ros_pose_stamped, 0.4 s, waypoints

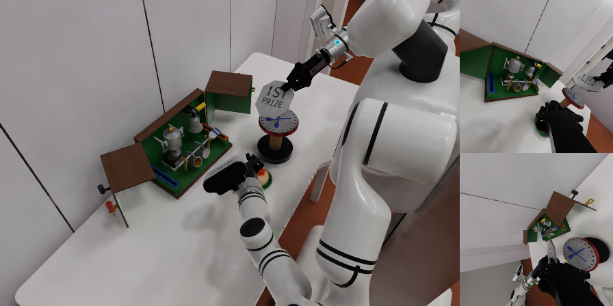R 270 -127 252, 44 75 -50, -19 -46 -87, 6. L 285 60 136, 52 -75 -40, -57 -66 49, 23. Camera 6 583 849, 34 -56 -76, -85 -53 0
right_pose: {position: {x: 0.2696, y: -0.1268, z: 0.2519}, orientation: {x: -0.842, y: 0.199, z: -0.147, w: 0.480}}
right_gripper: {position: 0.0059}
left_pose: {position: {x: 0.2848, y: 0.0604, z: 0.1359}, orientation: {x: 0.822, y: -0.166, z: 0.393, w: 0.378}}
left_gripper: {position: 0.0229}

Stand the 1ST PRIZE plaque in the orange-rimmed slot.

right_pose: {position: {x: 0.3167, y: -0.1055, z: 0.2487}, orientation: {x: -0.923, y: 0.139, z: -0.168, w: 0.316}}
right_gripper: {position: 0.0000}
left_pose: {position: {x: 0.2623, y: 0.0273, z: 0.1365}, orientation: {x: 0.799, y: -0.045, z: 0.326, w: 0.503}}
left_gripper: {position: 0.0218}
